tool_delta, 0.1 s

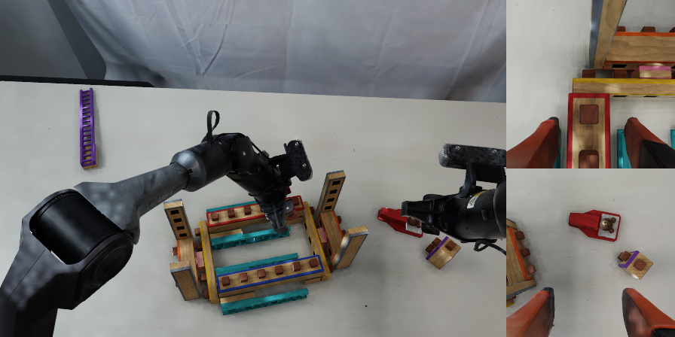R 291 549 271, 4 92 39, 99 2 -16, 44. L 68 682 374, 48 87 9, 19 -1 -98, 45. Camera 758, 0 83 55, 100 0 0

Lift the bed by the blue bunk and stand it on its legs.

R500550489492504516501 L488532454501496500501
